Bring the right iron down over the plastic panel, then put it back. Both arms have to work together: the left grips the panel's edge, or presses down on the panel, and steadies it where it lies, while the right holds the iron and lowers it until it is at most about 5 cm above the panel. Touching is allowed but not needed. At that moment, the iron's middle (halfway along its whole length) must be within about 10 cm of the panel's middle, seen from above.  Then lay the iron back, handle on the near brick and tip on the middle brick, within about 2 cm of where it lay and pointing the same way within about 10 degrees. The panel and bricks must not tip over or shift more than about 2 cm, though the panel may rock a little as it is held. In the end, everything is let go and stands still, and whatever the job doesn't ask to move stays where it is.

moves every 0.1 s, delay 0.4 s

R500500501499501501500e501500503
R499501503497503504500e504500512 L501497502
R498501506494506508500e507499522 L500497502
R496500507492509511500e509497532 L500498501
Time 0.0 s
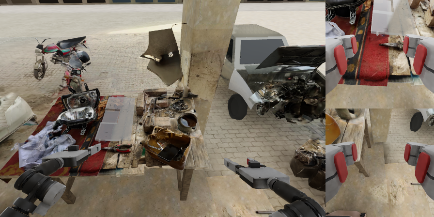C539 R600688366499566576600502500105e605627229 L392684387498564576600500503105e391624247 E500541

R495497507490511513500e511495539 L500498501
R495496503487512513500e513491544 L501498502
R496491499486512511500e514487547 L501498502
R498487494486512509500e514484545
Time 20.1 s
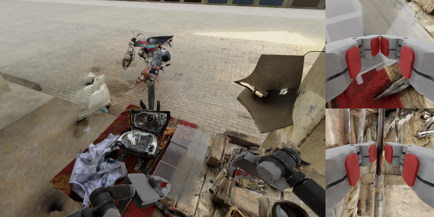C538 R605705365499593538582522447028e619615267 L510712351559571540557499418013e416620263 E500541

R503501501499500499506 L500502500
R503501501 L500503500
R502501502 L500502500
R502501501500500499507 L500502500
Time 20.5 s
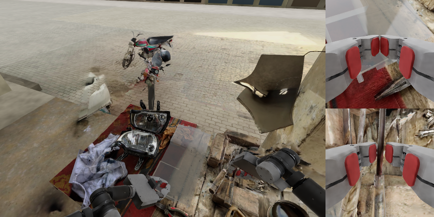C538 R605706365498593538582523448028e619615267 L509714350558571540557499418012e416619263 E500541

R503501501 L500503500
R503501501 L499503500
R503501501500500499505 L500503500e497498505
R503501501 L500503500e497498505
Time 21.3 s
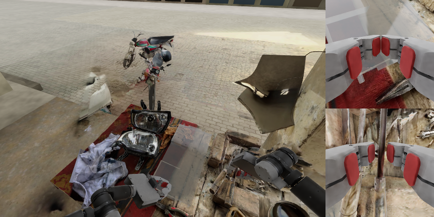C538 R605707366499593537582522447032e618615268 L510714352559570541557499418012e416619265 E500541

R503499500
R503499500500500499505
R503500500
R503500501
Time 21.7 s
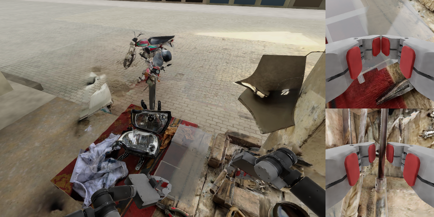C538 R604708366498593537582523447028e618615269 L511715352559570541557500418012e416619265 E500541

R503499501500500499506
R503499500
R503499500
R503500500500500499505
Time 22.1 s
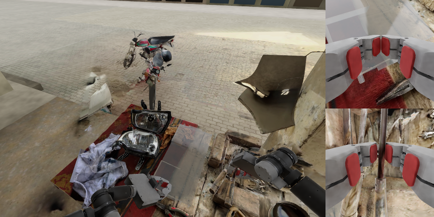C538 R605708366498593537582523447028e618615269 L511715352559570541557500418012e416619265 E500541

R503500500500500499505
R503499501
R503499501
R503499500500500500507
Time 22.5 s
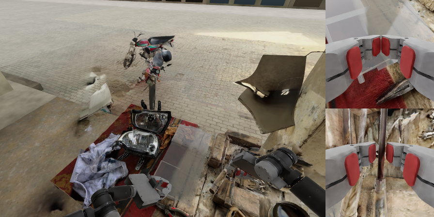C538 R605708366499593537582522447030e618615269 L511715352559570541557500418012e416619265 E500541

R503499500
R503499500
R503499500500500499505
R503500501
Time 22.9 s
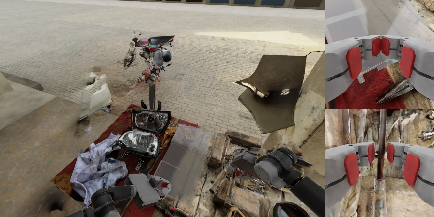C538 R605708366498593537582522447032e618615269 L511715352559570541557500418012e416619265 E500541

R503500501
R503499500
R503499500500500499506
R503499501
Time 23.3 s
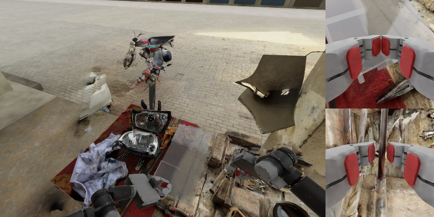C538 R605708366498593537582523448029e618615269 L511715352559570541557500417012e416619265 E500541

R503499500
R503499500500501499505
R503500501
R503500501
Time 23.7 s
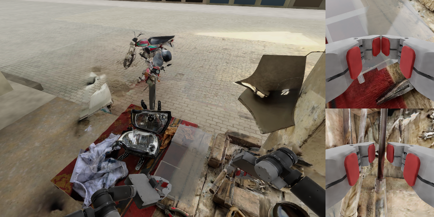C538 R605708366498593537582523448027e618615269 L511715352559570541557500417012e416619265 E500541

R503499500
R503499500500500500506
R503499500500500500479
R503499500500500499480
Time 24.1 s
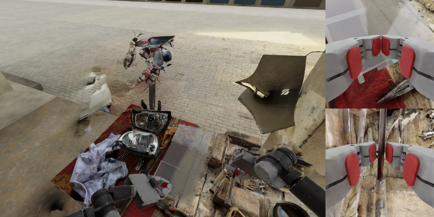C538 R605708366499593537582522447026e618615269 L511715352559570541557500417012e416619265 E500541

R503499501
R503499501500500499509
R503500500
R503499500
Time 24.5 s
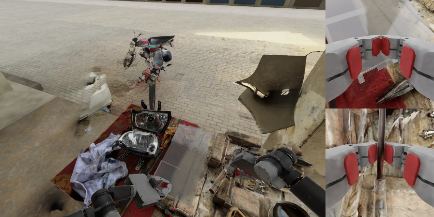C538 R605708366498593537582523447008e618615269 L511715352559570541557500417012e416619265 E500541

R503499500
R503499500
R503499500
R503499501
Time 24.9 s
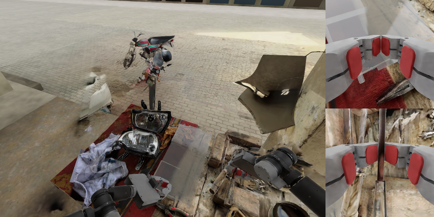C538 R605707366499593537582523447009e618615269 L511715352559570541556500417012e416619265 E500541

R503499501
R503499500
R503499500
R503500500
R503495501
R503490501
R503483501
R503478501
R498471503501498500500
R493466505502495500500
R480465510503495500500
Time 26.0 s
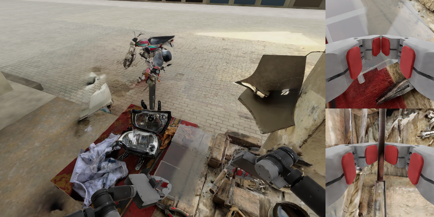C538 R605705366499593537582522447009e618614269 L511715352559570541556500417012e416619265 E500541

R469465513503495500500
R464469514502495500500
R466473514502495499500
R467475513502495500500
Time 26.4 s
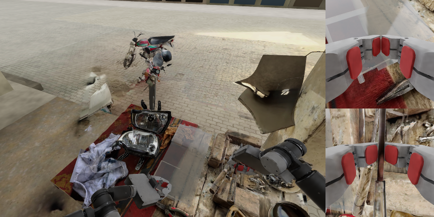C538 R602693367497592538584523451009e619613271 L511715352559570541556500417012e416619265 E500541

R467475513503495500500
R467475514503496500500
R467475513502496500500
R482485508501497499500
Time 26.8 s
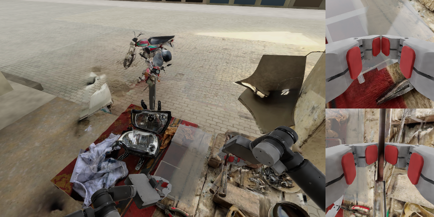C538 R586681372493591541587525458009e613610278 L511715352559570541556500417012e416619265 E500541

R497495503
R503499501
R503499501
R504499501
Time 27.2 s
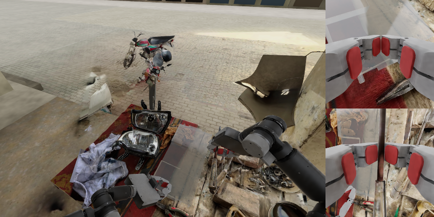C538 R572671377489590543590527465009e607606284 L511715352559570541556500417012e416619265 E500541

R504500500
R503500500
R503500501
R503499501
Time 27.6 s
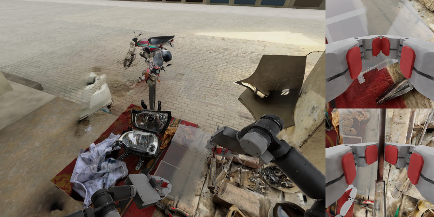C538 R571671377490590542590527466009e606605285 L511715352559570541556500417012e416619265 E500541

R504499500
R504499501
R504500501
R503500501
R503499500
R504499500
R503500501
R503500501
R503499501
R504499500
R504499500
R503500501
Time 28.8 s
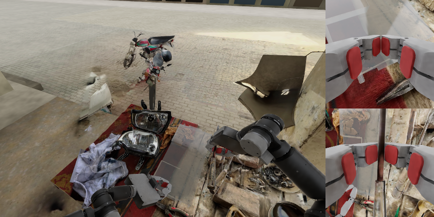C538 R571671377489590542590527466009e606605285 L511715352559570541556500417012e416619265 E500541

R503500501
R503499501
R504499501
R504499500
R503500500
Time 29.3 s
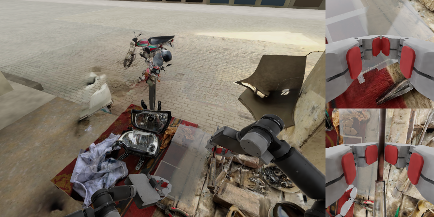C538 R571671377489590542590527466009e606605285 L511715352559570541556500417012e416619265 E500541

R503500501
R503500501
R499502502501499500500
R494505504
R492507504501498499500 L499501499
R492507504
R492507504501498499500
R491507504501497500500 L499501500
R492507504
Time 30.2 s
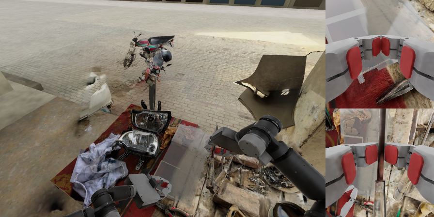C538 R569673378488589543590528467009e606605284 L511715352559570541556500417012e416619265 E500541

R495505504501499499500
R494506504501498499500
R494509503501497500500 L500501499
R494509503
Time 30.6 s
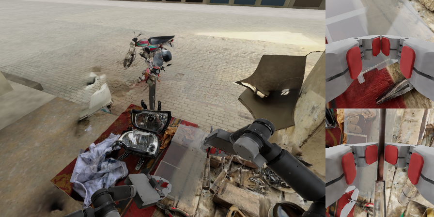C538 R564676380486589544591529471009e604606284 L511714352559570540556500417012e416619265 E500541

R494510504501498499500
R494510504 L499500499
R494509503501498499500
R493509504501497500500 Le497499504
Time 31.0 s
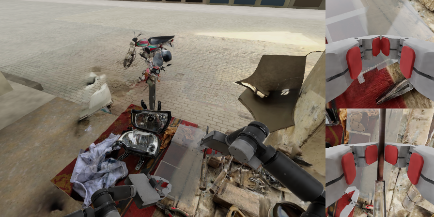C538 R560679381484588545592529474009e603606284 L511715352559570540556500417012e416619265 E500541

R496508503 Le497499505
R497509503501498499500
R496511503
R497512503501498499500
